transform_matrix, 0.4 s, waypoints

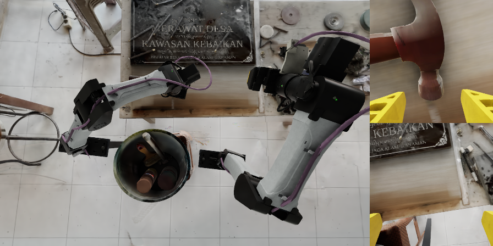R 276 -352 324, 48 1 -88, 0 -100 -2, 93. L 292 -58 33, 16 0 -99, -10 -99 -2, 53. Camera 59 -98 817, 12 -3 -99, 11 -99 4
right matrix: 0.878 -0.002 0.479 0.276 -0.009 -1.000 0.012 -0.352 0.479 -0.015 -0.878 0.324; gripper: 0.093
left matrix: 0.983 -0.099 0.156 0.292 -0.100 -0.995 0.000 -0.058 0.155 -0.016 -0.988 0.033; gripper: 0.053

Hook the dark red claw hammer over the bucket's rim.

right gripper: 0.094
left matrix: 0.982 -0.100 0.163 0.298 -0.100 -0.995 -0.008 -0.058 0.163 -0.009 -0.987 0.014; gripper: 0.052
